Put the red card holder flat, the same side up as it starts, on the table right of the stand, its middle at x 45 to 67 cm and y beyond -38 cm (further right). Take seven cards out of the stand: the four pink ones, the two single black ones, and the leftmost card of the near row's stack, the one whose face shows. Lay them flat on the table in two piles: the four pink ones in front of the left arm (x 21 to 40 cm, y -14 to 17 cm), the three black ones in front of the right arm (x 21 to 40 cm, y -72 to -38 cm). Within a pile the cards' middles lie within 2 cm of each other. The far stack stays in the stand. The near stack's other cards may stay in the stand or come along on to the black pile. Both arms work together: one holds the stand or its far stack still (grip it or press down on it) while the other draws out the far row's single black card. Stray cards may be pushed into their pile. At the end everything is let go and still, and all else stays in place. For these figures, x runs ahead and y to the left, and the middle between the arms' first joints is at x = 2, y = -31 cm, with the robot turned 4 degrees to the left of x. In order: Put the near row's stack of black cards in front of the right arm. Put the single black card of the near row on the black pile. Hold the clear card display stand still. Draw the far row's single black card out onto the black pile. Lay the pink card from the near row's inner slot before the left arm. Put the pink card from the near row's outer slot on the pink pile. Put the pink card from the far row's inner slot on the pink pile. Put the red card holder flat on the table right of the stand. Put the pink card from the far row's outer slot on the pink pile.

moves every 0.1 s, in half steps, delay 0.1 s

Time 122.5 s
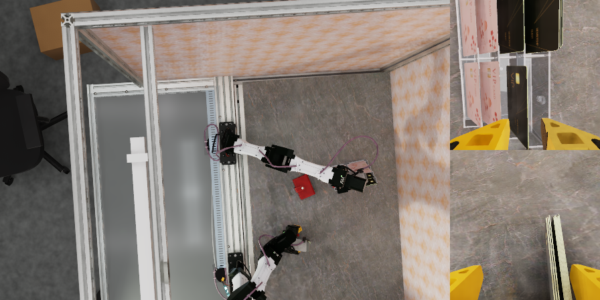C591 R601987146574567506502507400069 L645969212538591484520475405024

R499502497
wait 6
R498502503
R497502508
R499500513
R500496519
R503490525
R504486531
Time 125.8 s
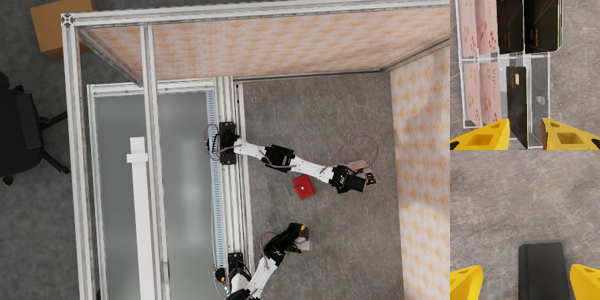C591 R601974151574567505501507400069 L646969212539591484520475405024

R499504497
hold
hold
hold
R500502500500498504523
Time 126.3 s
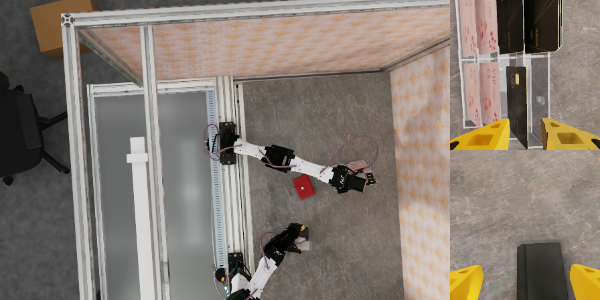C591 R601974151574568505501506400069 L646969212539591484520475405024

R501502498499498509523
R500502496498498529512
R500504496497496550500
R499514490494494578500
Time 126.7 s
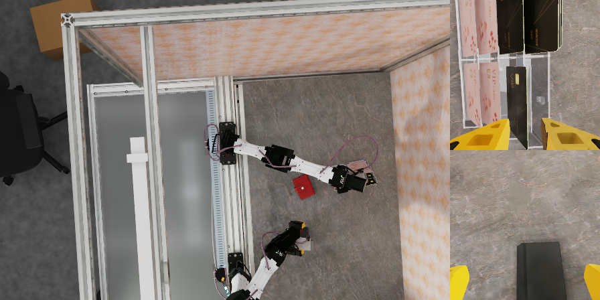C591 R602971151571571504500506400092 L646969212539591484520475405024

R483536485488490603500
R465554481486486614500
R445560478486484614500
R434572478490486592500
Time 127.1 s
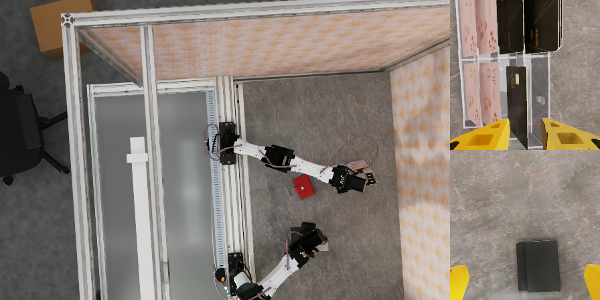C591 R609970150540591502498503400092 L646969212539591484520475405024

R433576482493488573500
R440586487497492550500
R458590495501494533500
R470594496502498523500
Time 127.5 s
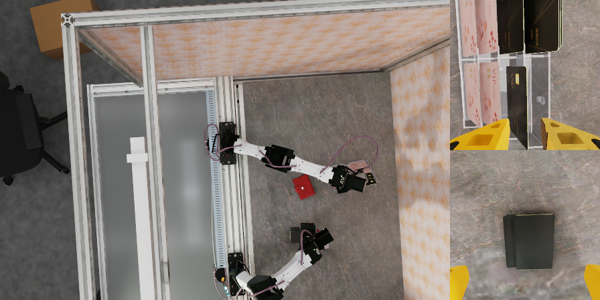C591 R605978148513599499502499400092 L646969212538591484520475405024

R476604497503498518500
R484594499503500514500
R489578503504500512500
R492554502505500510500
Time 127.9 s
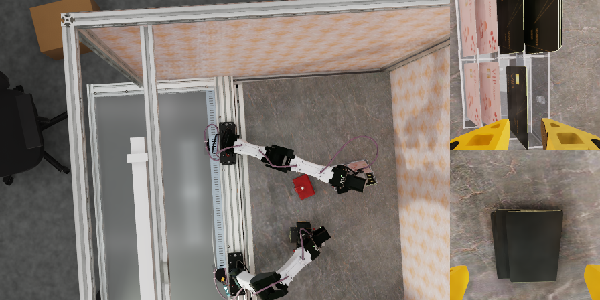C591 R602989147508600498503498400092 L646969212538591484520475405024

R488542500505500510500
R483540497503500511500
R478540494502500513500
R478550494501500514500
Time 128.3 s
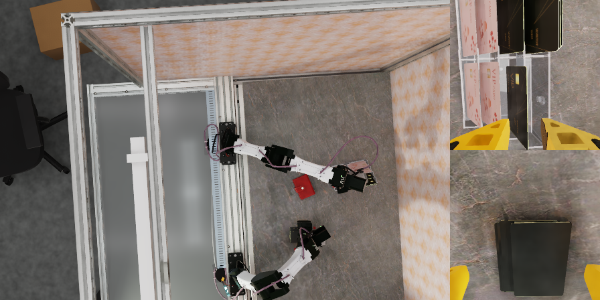C591 R604991148510599499503499400092 L646969212538591484520475405024

R478558494501500514500
R476560492501500514500
R476558492501500514500
R478546494502500513500
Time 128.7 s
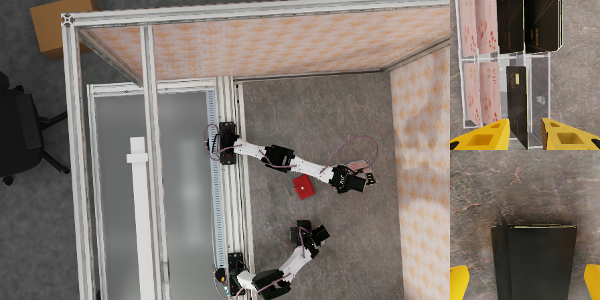C591 R604994148510599499503499400092 L646969212538591484520475405024

R480540495502500513500
R478536494501500514494
R476536492501500514494
R476534492501500514500
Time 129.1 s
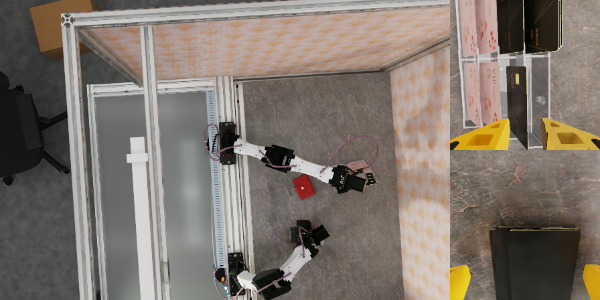C591 R604996148511599500503499400088 L646969212538591484520475405024

R476534492501500514500
R478530494501500514500
R484518495501500510500
R492508497501500506491
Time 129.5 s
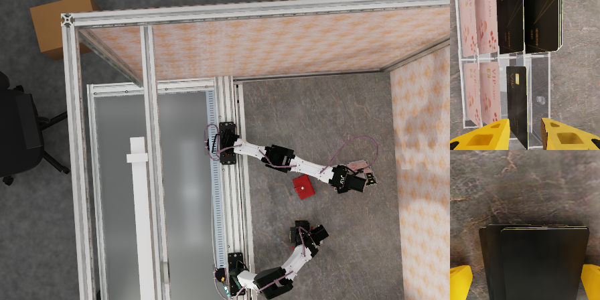C591 R602999148506600500503500400087 L646969212538591484520475405024

R492508497500500504491
R493508496498500503495
R493508496
R493508496
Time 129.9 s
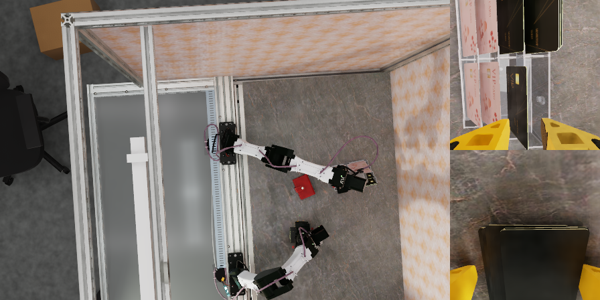C591 R602999148506600500503500400079 L646969212538591484520475405024

R493506496
R493506496498500503491
R493506496498500503491
R493506496499500502487
R493506496499500502490
R493504496499500502486
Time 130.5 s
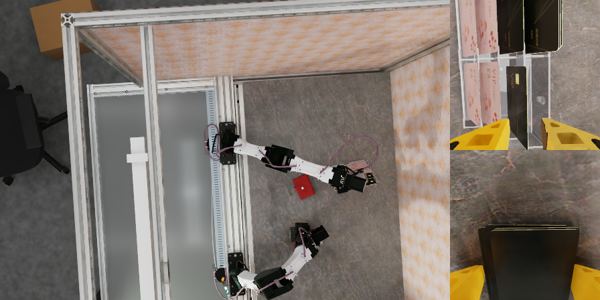C591 R602999148506600500503500400065 L646969212538591484520475405024

R493504496498500503491
R494504499498500503494
R494504499
R494504499
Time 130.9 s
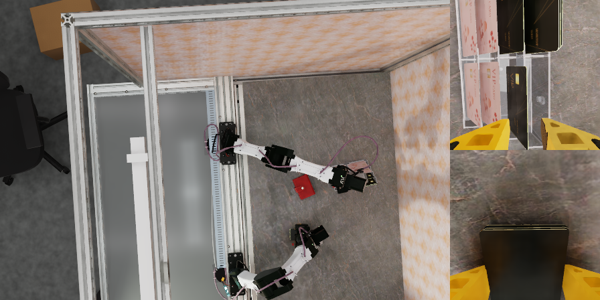C591 R602999148506600500503500400054 L646969212538591484520475405024

R494504499
R494504499498500503522
R494504499498500503522
R500500500500500500512
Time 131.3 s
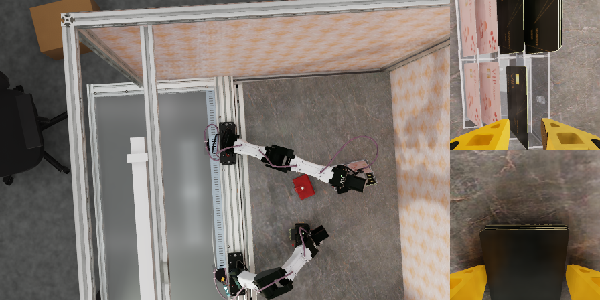C591 R602999148506600500503500400063 L646969212538591484520475405024

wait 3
R500492500 L501502498497500501500
R500484500 L502506497496500500500
R500448500 L501520494494500499500
R500410500 L502530489489502498500
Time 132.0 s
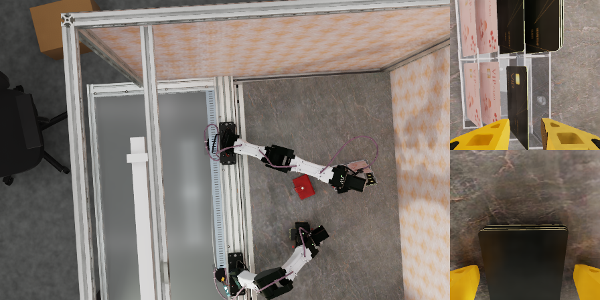C591 R602999148506600500503500400075 L645970212538591484520475405024

R502376501 L504532490490502496500
R512346507504500493500 L509524489490500494500
R511358505505500489500 L514506490492500490500
R507382497505500489500 L515496491492500490500
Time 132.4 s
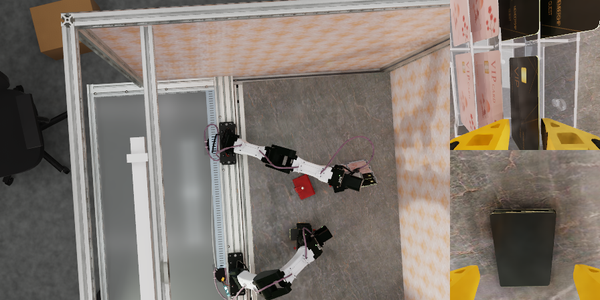C591 R602989148502600498503498400075 L644979212535592483520475405024

R510410476503500480500 L514484492492500490500
R525422459504500470500 L511482493493500493500
R551414433505500449489 L507482493494500494500
R574408411504500429489 L506484494493500496500
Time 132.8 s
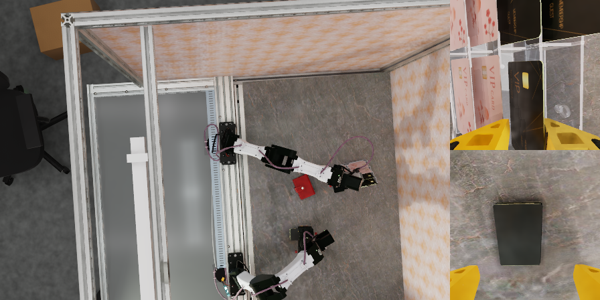C591 R602982144505600500503500400072 L645980211537591482519474406024

R595402403503500415483 L505484496495500497500
R609396403501500407489 L505484496495500497500
R620390405502498402484 L505484496
R623386407500498401489 L504486498
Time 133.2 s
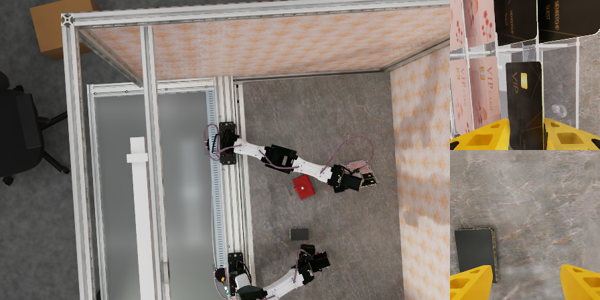C591 R609976127532595501500500400051 L645979211538591481519472406024

R613386424500496408483 L504490500
R601386443498496416488 L504494500
R581394472499494433494 L503496502
R564400492500494446500
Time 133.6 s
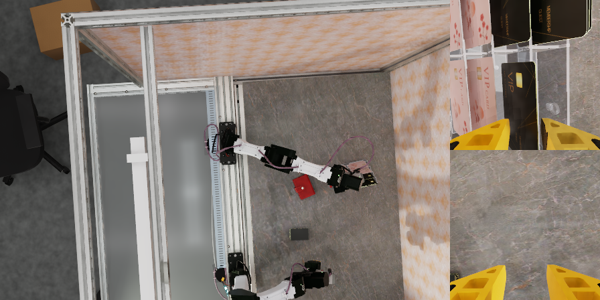C591 R619972113557582499499499400032 L645978210539590480519471406024

R548408502503496457500
R537414504504498463500
R529420502504498467500
R527422502503500469500
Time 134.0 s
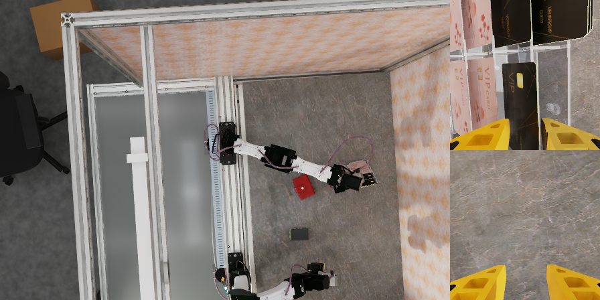C591 R623970112564577499501498400032 L645978210539590480519471406024

R525422501504500470500
R522432502502500473500
R518452502502500482500
R513474501501500491500
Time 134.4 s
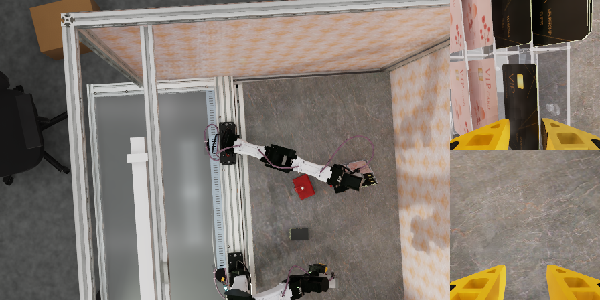C591 R625963113571570501502500400032 L645978210539590480519471406024

R509486501
R506488501
R506488501
R504492500
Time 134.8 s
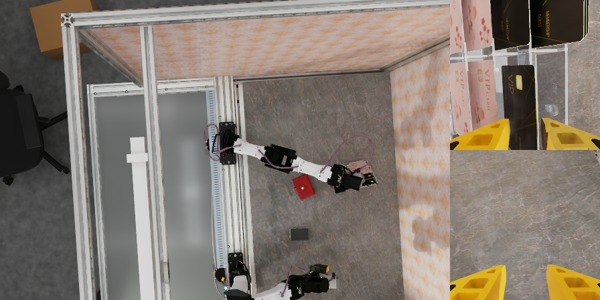C591 R626962113572569501502500400032 L646977210539590480519471406024

R503496499
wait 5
L491506499499498506500
L483508497496498510500
L490508501499496506500
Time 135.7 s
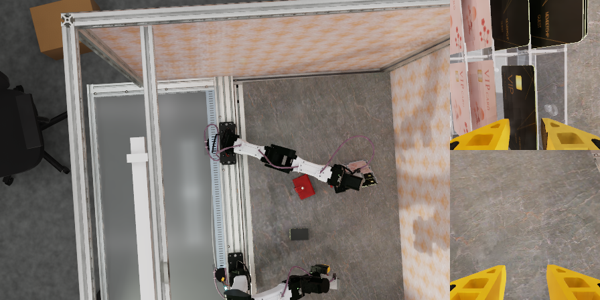C591 R626960113573568501501500400032 L646977210539590480519470406024

L497508505503496502500
L508504514509496496500
L515502521512494491500
L515502526517494492500
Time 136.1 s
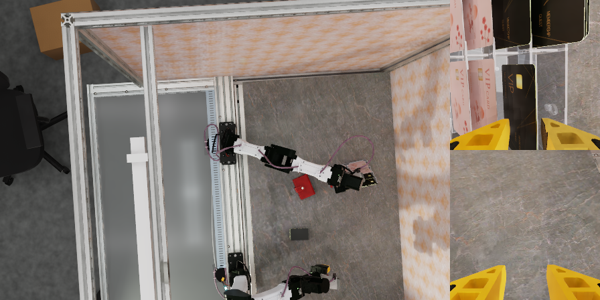C591 R626960113573568501502500400032 L646977211539590480520471407024

L514502527517494492500
L502506523515498498500
L492510516512500503500
L492510514510502504494
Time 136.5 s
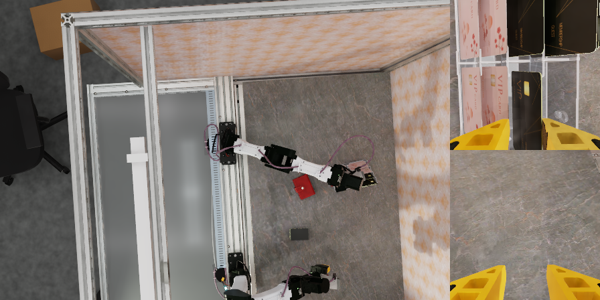C591 R626960113573568501502500400032 L646977213541590485522475406024

L491510511510502504494
L491510511510502504491
L491508511508502503494
L492508509508502503485
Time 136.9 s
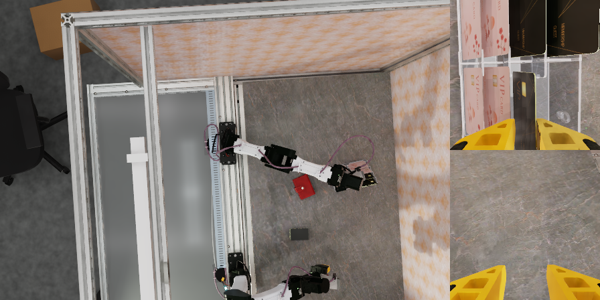C591 R626960113573568501502500400032 L646977213541590486522475406014

L492508509508502503487
L492508509507502504500
L492508505
L493498503502500501500
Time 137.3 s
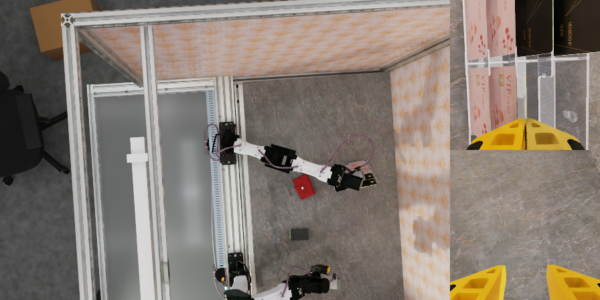C591 R626960113573568501502500400032 L646978214541591488521478405000

L496490502
L496460500498500492500
L496428500495500485500
L496400500494500480500
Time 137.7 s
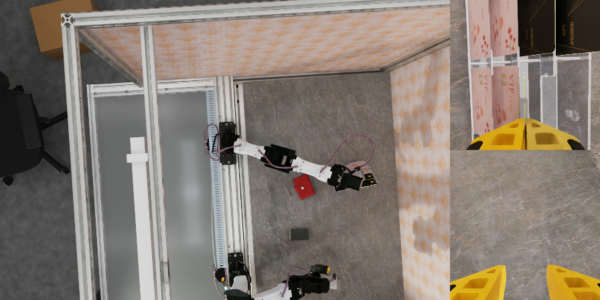C591 R626960113573568501502500400032 L646976215542590489521478405000

L497390498493500477500
L497424498495500485500
L497460498495500492500
L499488497
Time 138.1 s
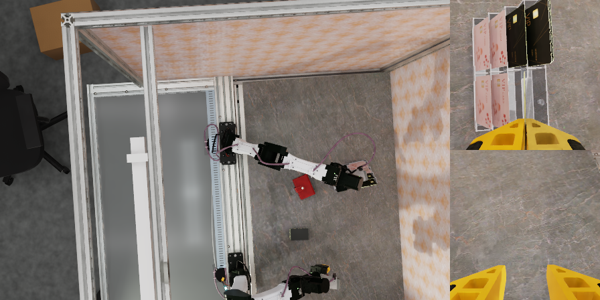C591 R626960113573568501502500400032 L646960215552584486518473405000

L502496497
L502496497
L503494495
L505494496
L503494495
L503494495
L504494498
L502494497
L504494498
L504494498
L504494498
L504494498
L502490497
L500484496
L489468477494502499500
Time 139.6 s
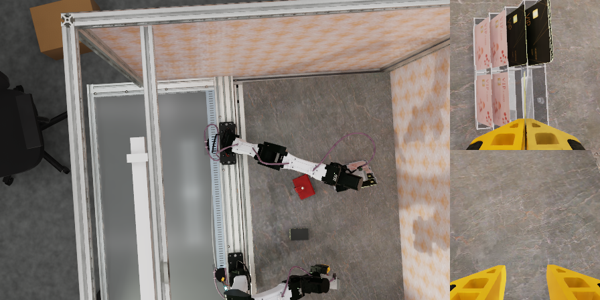C591 R626960113573568501502500400032 L645959215551585486518473405000

L472458457490504501500
L443464418479508504500
L417474383472514507500
L396492356466516510500
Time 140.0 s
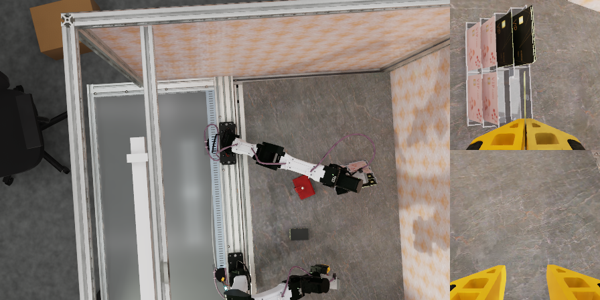C591 R626960113573568501502500400032 L643952210554582481517468407000

L394512348463516510500
L400522349460514511500
L408522352457512509500
L411530351456512506500
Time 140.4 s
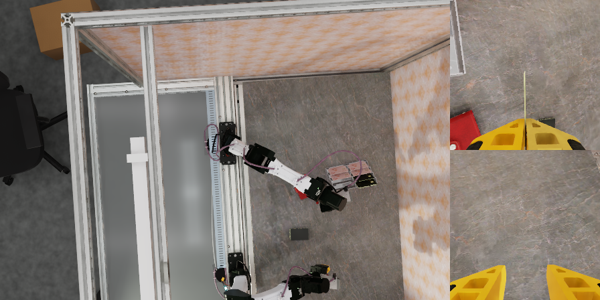C591 R626960113573568501502500400032 L625952187548580463509453412000

L412540349455512505500
L416570354456512503500
L422594360456512503500
L443612390464508501500
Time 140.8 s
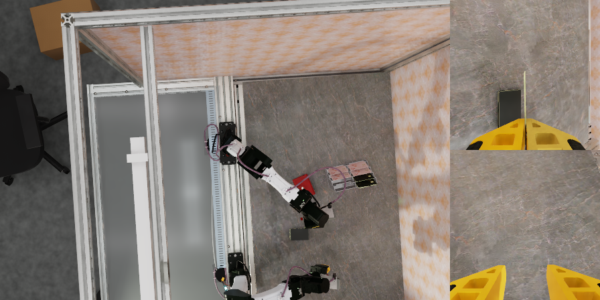C591 R626960113573568501502500400032 L610961165541573446505439421000

L466618411469504500500
L490620440479502499500
L496622465487500502500
L498590480491500499500
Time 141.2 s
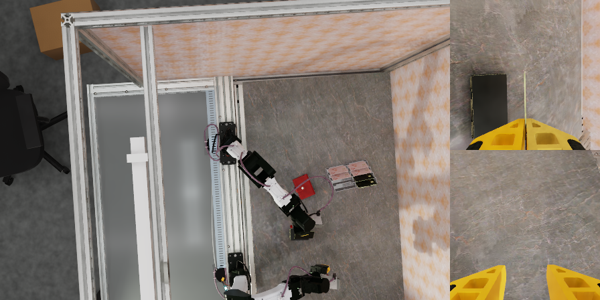C591 R626960113573568501502500400032 L603974154539566436503430429000

L495560485493502500500
L493540489
L491540492
L486548496501504506500
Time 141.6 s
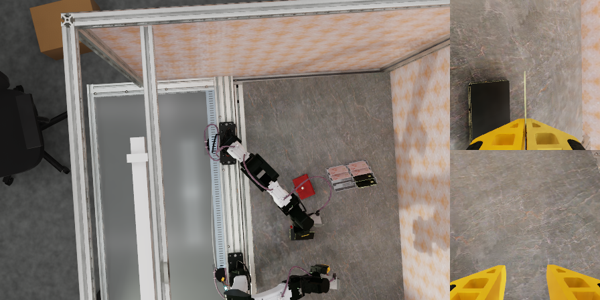C591 R626960113573568501502500400032 L605979152542562434502426433000

L485552498503504507500
L482554498505504508500
L483550501505502508500
L486534501504502505500
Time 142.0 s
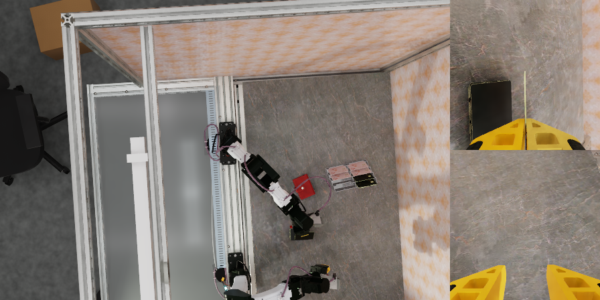C591 R626960113573568501502500400032 L605983152541563434503426432000

L492510497
L499496494
L499496497
hold
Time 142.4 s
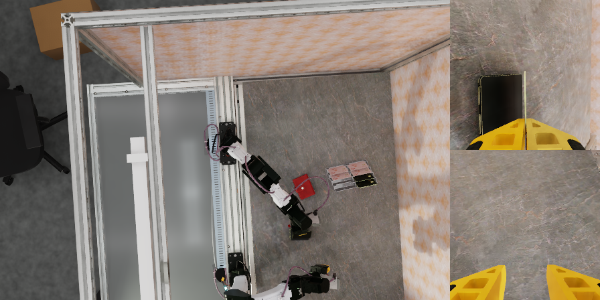C591 R626960113573568501502500400032 L603986152539564434503427432000

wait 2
L499502497
L496506495500504500500
L494520494
L495532492500506500500
L496534495502506501500
L496530500
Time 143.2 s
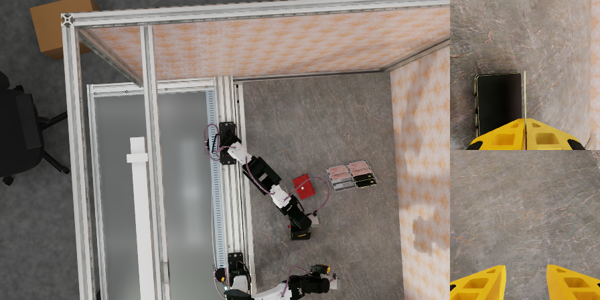C591 R626960113573568501502500400032 L603988151538563433503427432000

L497514501501504498521
L499506502501504498521
L499506502501502498514
L499508502
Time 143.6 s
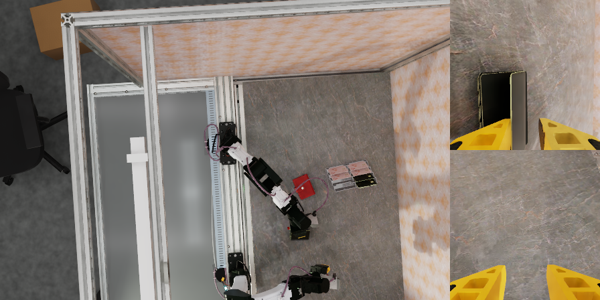C591 R626960113573568501502500400032 L602990150537563432503426432021

L500502512
L498496518
L500472535
L501444548
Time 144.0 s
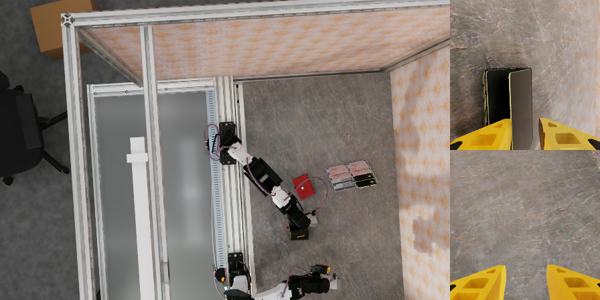C591 R626960113573568501502500400032 L602991151537564432502427432021

R500500507 L513402551500500496500
R503500514 L524366548500498493500
R508500547503496499500 L550356557505494491500
R516498580506494499500 L571356567511490493500
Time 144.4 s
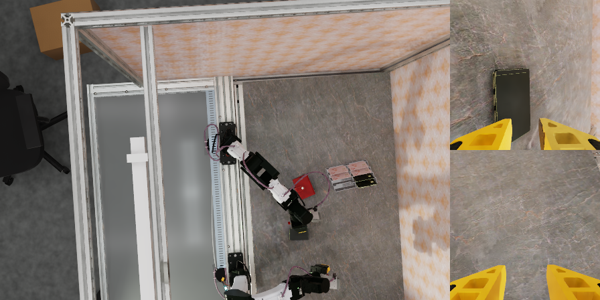C591 R626961113573569501502500400032 L603982158537564433502427431021

R524494621508494498500 L600390593517484492500
R530492638509496496500 L610424615523482493500
R535492646509500496500 L610462627528482496500
R533492645509502496500 L611482625530482497500
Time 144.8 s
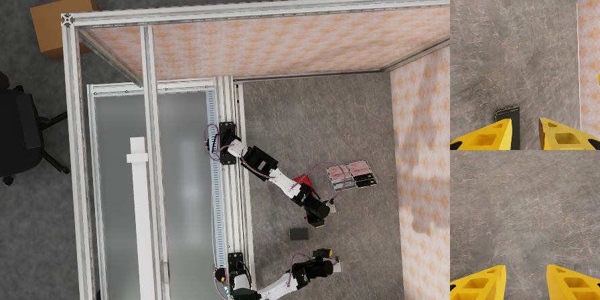C591 R630962134571569511512503401032 L620966170547565440504430428021

R534492643511504497500 L613500621531480496500
R532494642511504497500 L612516623532480498500
R530498641510502499500 L614514624533478497500
R527502643509502501500 L620502626532478494500
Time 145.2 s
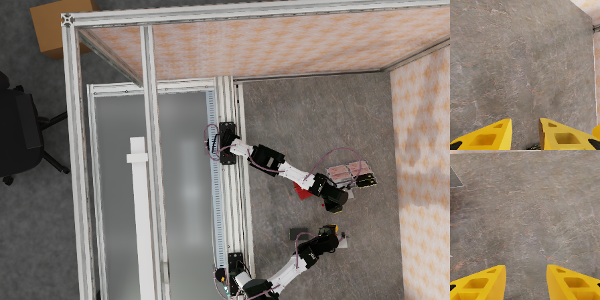C591 R636960161571567519518509402032 L640965187554568452509438422021

R527504643508500503500 L622496627532478494500
R524506644506500501500 L617496626532478494500
R519520629505500503500 L598508615530480497500
R516534615502502504500 L576522601528482501500
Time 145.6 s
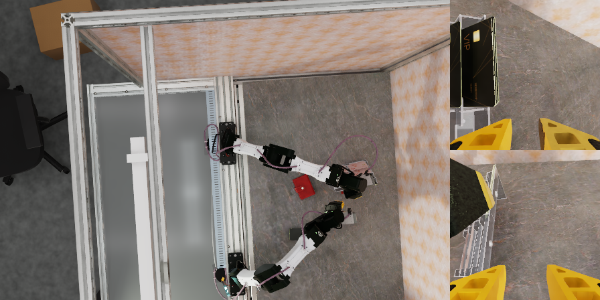C591 R642959184571566526522515404032 L659964202562569464513445417021

R508550575500504504500 L542530573521486504500
R503558544498506503500 L521532550516490505500
R497548512496506502500 L505518534511492505500
R500530504498506499500 L505506526510494504500
